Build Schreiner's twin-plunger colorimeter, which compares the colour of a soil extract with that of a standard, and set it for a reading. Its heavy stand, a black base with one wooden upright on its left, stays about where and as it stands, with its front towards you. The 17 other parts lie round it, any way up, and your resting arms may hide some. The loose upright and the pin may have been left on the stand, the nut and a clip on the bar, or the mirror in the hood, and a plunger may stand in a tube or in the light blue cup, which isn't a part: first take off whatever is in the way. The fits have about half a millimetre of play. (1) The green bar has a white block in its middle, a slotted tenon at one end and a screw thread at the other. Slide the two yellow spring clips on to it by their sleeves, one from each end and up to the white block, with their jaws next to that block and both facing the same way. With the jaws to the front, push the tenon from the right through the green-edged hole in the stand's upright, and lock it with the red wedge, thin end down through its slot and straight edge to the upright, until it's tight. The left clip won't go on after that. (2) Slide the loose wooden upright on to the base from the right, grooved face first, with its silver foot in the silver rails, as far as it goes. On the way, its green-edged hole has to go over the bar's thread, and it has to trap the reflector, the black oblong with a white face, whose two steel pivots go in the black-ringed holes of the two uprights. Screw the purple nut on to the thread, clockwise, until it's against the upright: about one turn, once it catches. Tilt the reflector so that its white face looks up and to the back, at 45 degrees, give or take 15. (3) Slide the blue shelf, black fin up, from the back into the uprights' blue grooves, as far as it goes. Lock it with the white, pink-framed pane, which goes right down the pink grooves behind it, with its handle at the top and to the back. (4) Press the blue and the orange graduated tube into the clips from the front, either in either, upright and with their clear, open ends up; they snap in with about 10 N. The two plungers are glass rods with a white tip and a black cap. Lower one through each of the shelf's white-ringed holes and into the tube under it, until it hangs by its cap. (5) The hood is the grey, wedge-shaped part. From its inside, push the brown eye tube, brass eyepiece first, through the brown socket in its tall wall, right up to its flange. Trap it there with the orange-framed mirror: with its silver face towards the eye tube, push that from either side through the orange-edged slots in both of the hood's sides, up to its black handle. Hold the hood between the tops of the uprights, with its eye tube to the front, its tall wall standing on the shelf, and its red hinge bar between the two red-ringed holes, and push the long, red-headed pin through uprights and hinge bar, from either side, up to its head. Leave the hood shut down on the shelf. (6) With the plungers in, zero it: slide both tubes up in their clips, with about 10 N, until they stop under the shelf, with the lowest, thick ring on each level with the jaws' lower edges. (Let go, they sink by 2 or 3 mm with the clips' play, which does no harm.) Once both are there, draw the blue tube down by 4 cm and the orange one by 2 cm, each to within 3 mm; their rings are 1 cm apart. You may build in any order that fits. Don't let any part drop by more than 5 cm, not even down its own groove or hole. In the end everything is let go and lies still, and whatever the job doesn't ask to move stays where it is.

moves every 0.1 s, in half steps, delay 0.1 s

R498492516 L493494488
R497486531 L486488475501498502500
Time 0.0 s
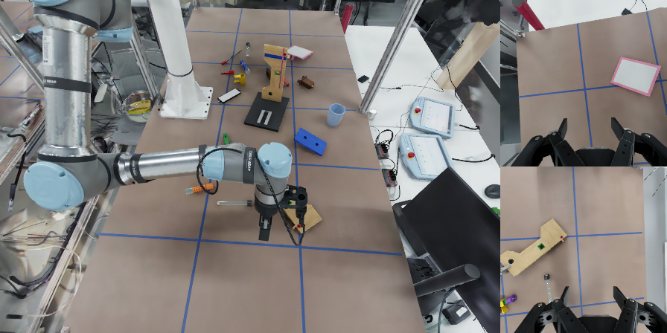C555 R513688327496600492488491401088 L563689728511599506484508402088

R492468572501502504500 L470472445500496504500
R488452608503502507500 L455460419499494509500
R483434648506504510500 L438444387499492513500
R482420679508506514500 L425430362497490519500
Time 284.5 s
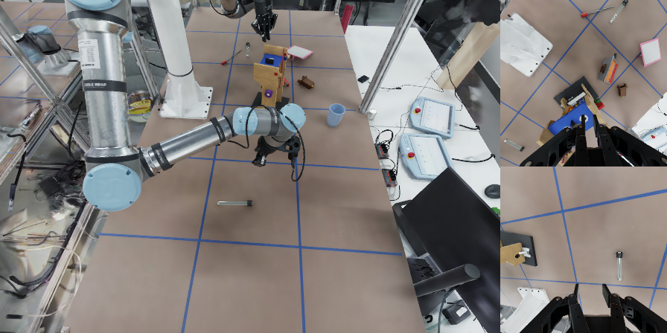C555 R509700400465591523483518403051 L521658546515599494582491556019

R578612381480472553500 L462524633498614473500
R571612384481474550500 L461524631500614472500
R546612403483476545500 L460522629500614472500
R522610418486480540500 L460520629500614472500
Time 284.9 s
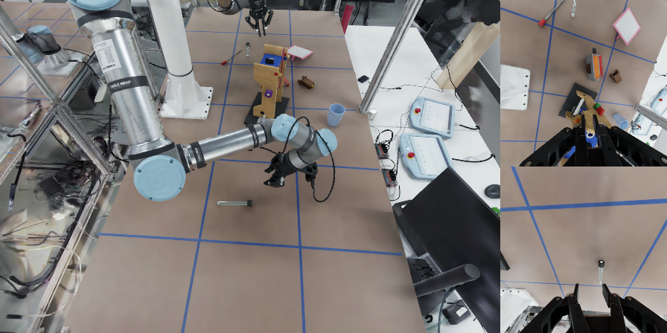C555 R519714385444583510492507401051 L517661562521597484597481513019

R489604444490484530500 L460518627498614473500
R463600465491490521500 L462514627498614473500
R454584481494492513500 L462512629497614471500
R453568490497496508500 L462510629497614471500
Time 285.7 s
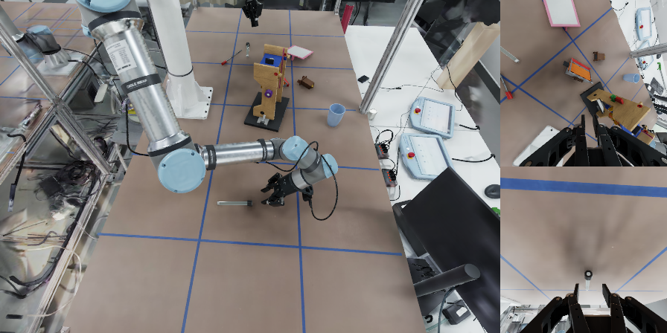C555 R514733376432573500499500400051 L509665592517591463561461431019

R496504501 L461502625498588479500
L464502617497576482500
L470502598499556487500
L475502579498542490500
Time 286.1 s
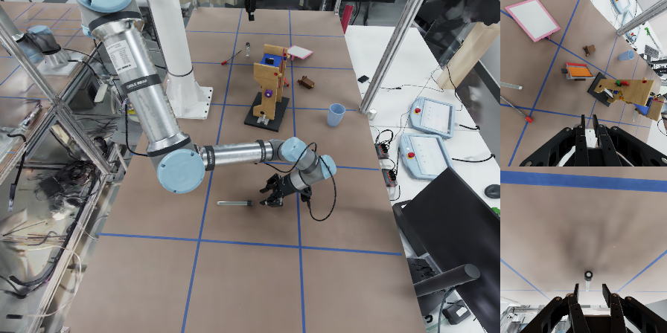C555 R513734376431573500499500400051 L504665607510590457527456414019

L483502554500526494500
L487502533500516496500
L492502518499508498500
L495502510
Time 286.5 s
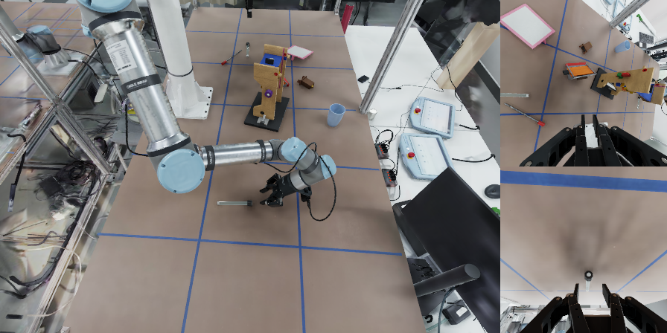C555 R513734377431573500499500400051 L502665615507589455513455412019

L498500505
L499502503
L499502503
hold
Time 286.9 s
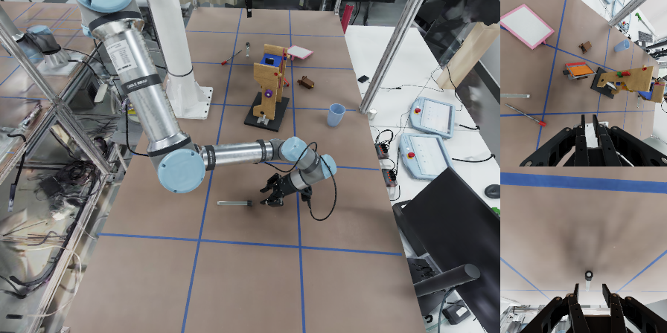C555 R514734377431573500499500400051 L502665615507589455512454412019

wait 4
R489512500
R478522500
R460542501
R445560502501500497500
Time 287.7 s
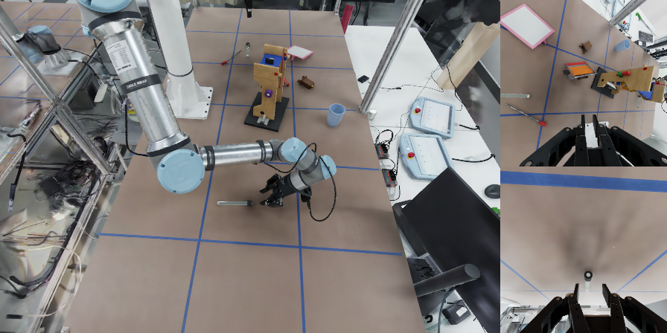C555 R513734376431573500499499400051 L502666616507589455512454412019

R441564504
R441562504
R449554503
R457544504
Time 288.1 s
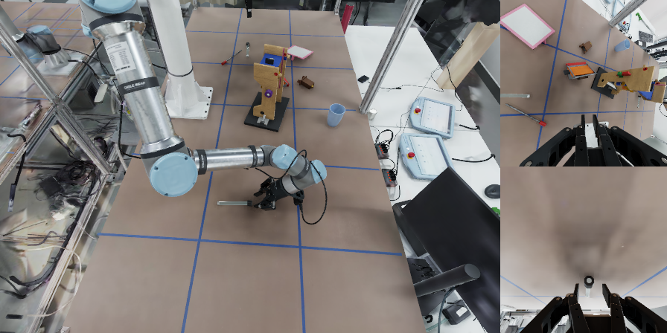C555 R506742376432573500499500400051 L502666616507589455512454412019

R469530503
R480520504
R489512504
R494506502
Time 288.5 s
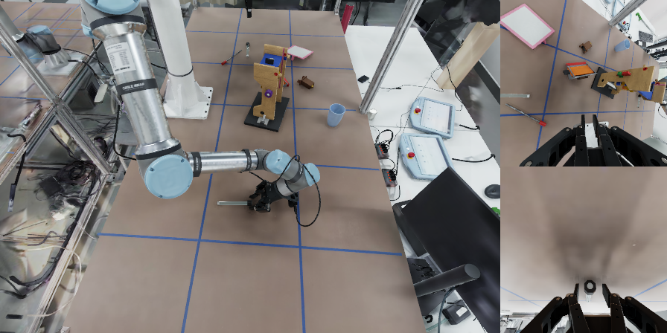C555 R502746376432573500499500400051 L502666616507589455512454412019

R497504503
hold
hold
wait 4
R500498500500502500460
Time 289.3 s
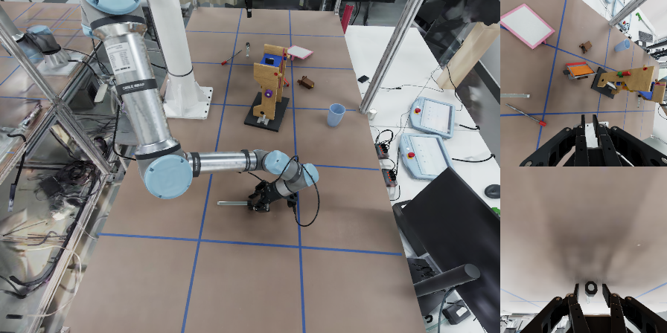C555 R502746377432573501499500400051 L502666616507589455512454412019

R500498500500502500460
R500498500500502500460
hold
R501498497500500500463
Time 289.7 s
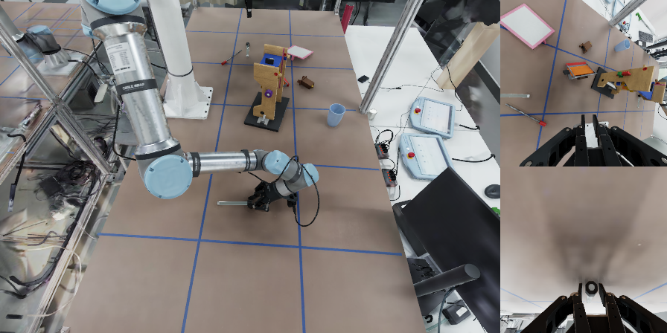C555 R502746377432573501499500400031 L502666616507589455512454412019

R501500497500500500475
R501500497500500500475
R502500499500500500475
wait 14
R498492501
R498482501
R498462501
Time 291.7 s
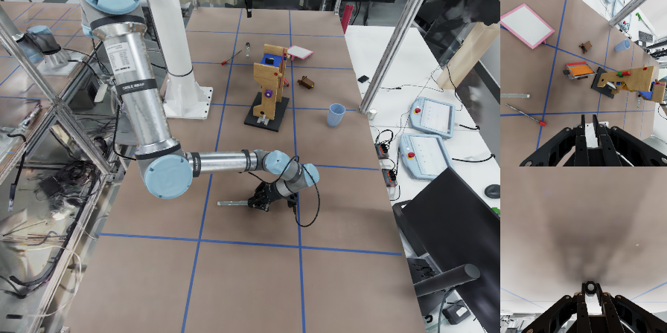C555 R502746377432573501498500400026 L502666616507589455512454412019

R499442498
R501428497
R501420497
R501428497
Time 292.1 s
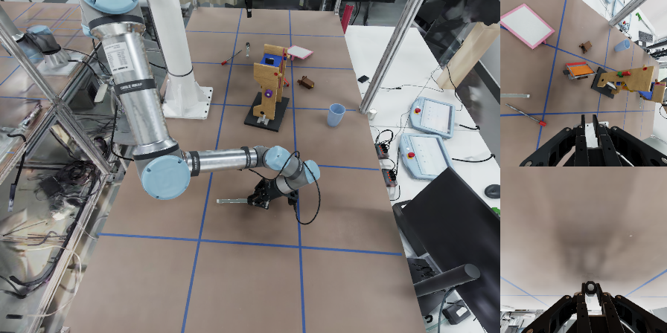C555 R502740377432573501498500400026 L502666616507589455512454412019

R499438498
R499456498
R499472498
R500484500
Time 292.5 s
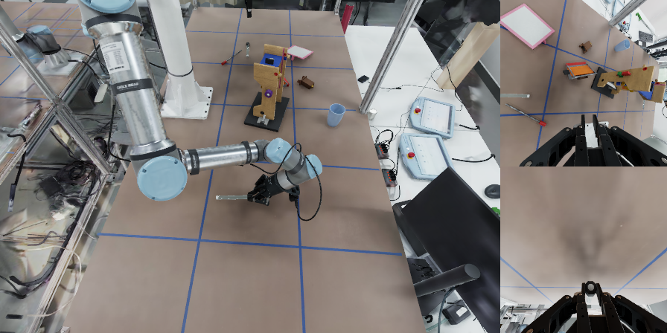C555 R502733377432573501498500400026 L502666616507589455512454412019

R502492499
R502496499
hold
hold
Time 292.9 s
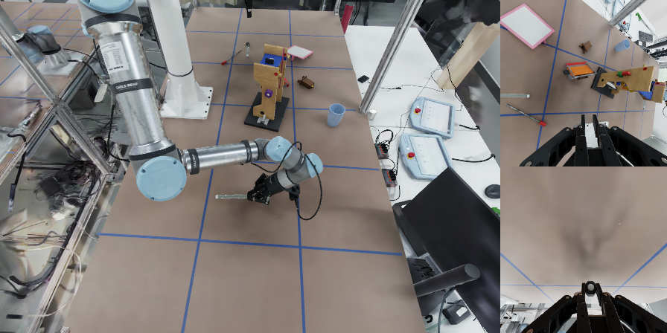C555 R502731377432573501498500400026 L502666616507589455512454412019

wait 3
R503492512497502499490
R507482523495504498490
R517454545489510494490
R527428564485516489490
R542394585479522485490
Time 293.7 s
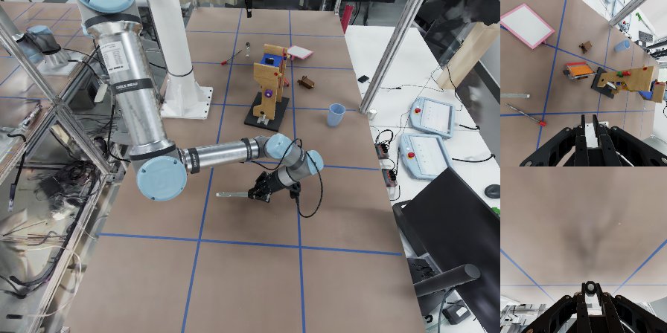C555 R503729379433574501497498400026 L502666616507589455512454412019

R554368599476526482490
R563348606470530479490
R567338611470532477490
R570332612468534478490
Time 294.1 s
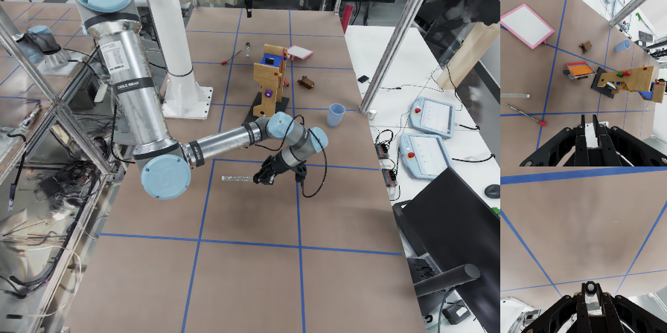C555 R509715390439579500486489402026 L502666616507589455512454412019

R569330615467534476490
R569330615467534476490
R567332618465536475490
R564334619465536475490
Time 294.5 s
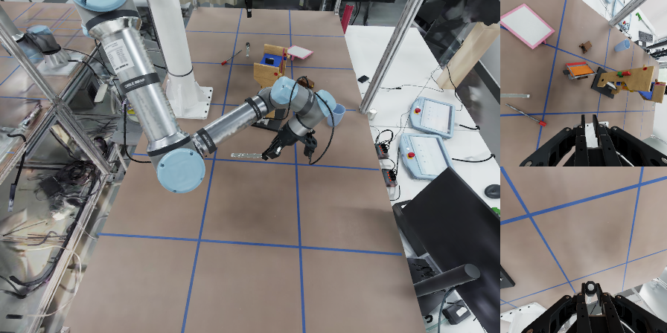C555 R518694404446584497471478407026 L502666616507589455512454412019

R563336622464538473490
R559340623464538473490
R556342626461540472490
R551346630461540472490
